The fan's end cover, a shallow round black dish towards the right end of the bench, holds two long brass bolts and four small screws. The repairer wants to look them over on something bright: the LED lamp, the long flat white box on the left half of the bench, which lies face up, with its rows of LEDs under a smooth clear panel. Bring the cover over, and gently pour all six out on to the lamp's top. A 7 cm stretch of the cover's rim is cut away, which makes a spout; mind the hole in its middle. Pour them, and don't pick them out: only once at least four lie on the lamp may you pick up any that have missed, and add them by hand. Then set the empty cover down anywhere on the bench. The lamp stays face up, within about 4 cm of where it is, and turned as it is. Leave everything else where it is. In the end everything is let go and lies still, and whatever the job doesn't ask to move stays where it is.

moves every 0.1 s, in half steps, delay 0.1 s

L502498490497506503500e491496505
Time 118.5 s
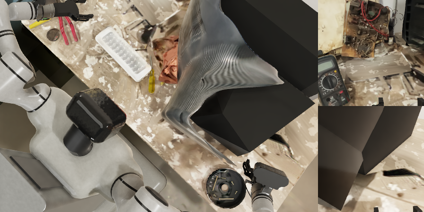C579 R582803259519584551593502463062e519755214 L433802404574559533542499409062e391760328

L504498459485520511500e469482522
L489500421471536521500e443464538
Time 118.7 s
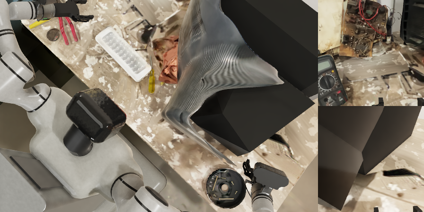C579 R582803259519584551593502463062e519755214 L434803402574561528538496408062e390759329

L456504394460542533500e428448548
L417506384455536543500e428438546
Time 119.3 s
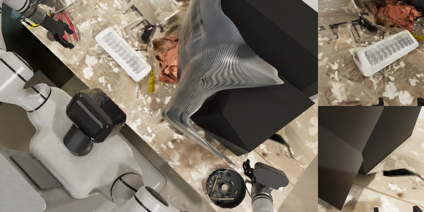C579 R582803259519584551593502463062e519755214 L418804373551584479515468406062e374745339

hold
hold
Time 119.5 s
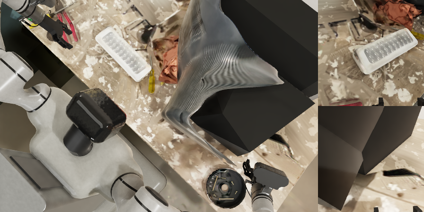C579 R582803259519584551593502463062e519755214 L418804373550584479515468406062e374745339

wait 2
R495502494496494498500e499498496
R478508479482476492500e498496486
R458516457467454487500e496492471
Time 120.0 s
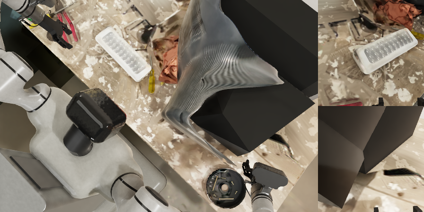C579 R581803258518585550594499467062e519755213 L418804373550584479515468406062e374745339

R443524436457438485500e495486459
R429526418450426486500e491484451
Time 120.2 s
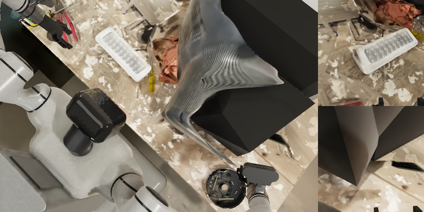C579 R576805254514590541599490488062e519754210 L418804373550584479515468406062e374745339

R419526406448420490500e490480450
R420522402452422497500e491478451
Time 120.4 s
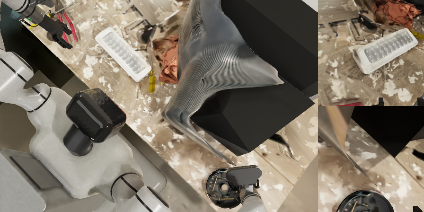C579 R568808245509596527597486519062e518752206 L418804373550584479515468406062e374745339

R427518407457430503500e492478459
R442510423466444504500e495482467
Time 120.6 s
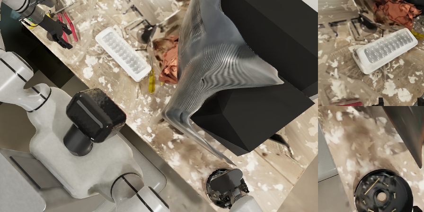C579 R560810236503599513587491548062e517750201 L418804373550584479515468406062e374745339

R462504451479468503500e495488480
R486500478491488502500e498494491
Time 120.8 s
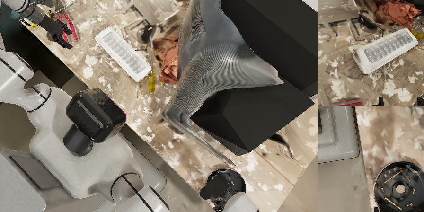C579 R554811229501600502577498563062e516749198 L418804373550584479515468406062e374745339

R499500493
hold
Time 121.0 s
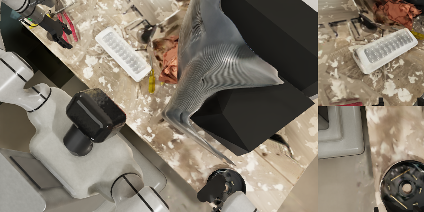C579 R553811228500600500575500566062e516748197 L418804373550584479515468406062e374745339

hold
hold
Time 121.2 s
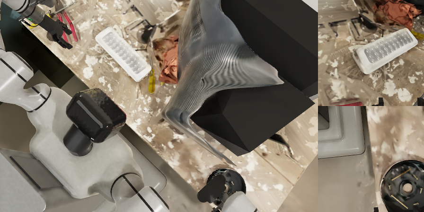C579 R553811227500600500575500566062e516748197 L418804373550584479515468406062e374745339

R503500500500496500475
R503500500500492500475
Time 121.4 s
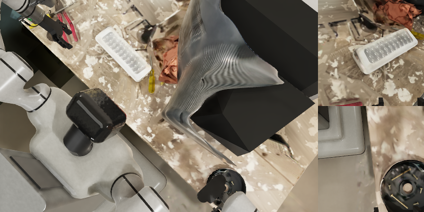C579 R553811227500600500575500566058e516748197 L418804373550584479515468406062e374745339

R507502499500482500484
R509506498500474500500e510478478
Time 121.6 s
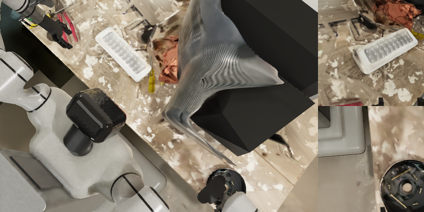C579 R554811227500600500572500570039e516748197 L418804373550584479515468406062e374745339

R512508495500468500500e511472474
R513508491499464499500
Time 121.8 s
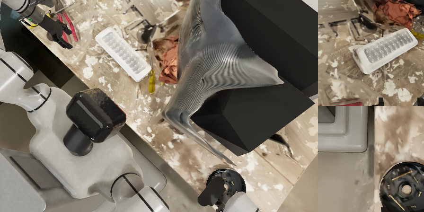C579 R555812228500600500564500577037e517746195 L417804373550584479515468406062e374745339

R515508492499464499500
R513508494500462500500
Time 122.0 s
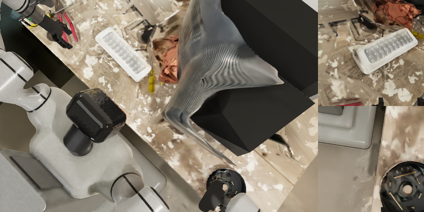C579 R556813227500600500553500585037e518744193 L417804373550584479515468406062e374745339

R513508494500462500500
R513508494499464501500
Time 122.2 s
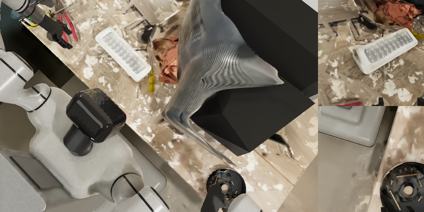C579 R558814226500600500540499592037e519742192 L417804373550584479515468406062e374745339

R513508494499464501495
R514506495500462500495
